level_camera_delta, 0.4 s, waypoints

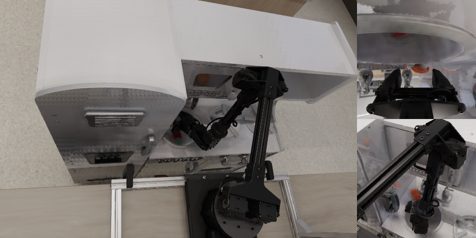R 206 697 341, -50 52 69, -82 -3 -57, 52. Camera 729, 27 86 42, 95 -30 0

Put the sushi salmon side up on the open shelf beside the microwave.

R500495506504500501501
